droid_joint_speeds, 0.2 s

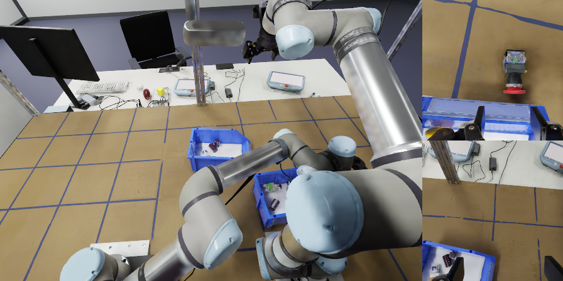R joints 90 -92 73 -101 -90 -6, 579 -243 547, 50 0 -87, 9 -99 5, 87. L joints -155 -154 -30 -73 79 12, 237 -550 116, -6 -31 -95, -97 -19 13, 52. Camera -125 -33 915, 66 -1 -75, -5 -100 -3

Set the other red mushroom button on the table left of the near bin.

[0.00, 0.00, 0.00, 0.00, 0.00, 0.00, 0.00, 0.16, 0.20, 0.01, -0.87, -0.18, 0.10, 0.41]
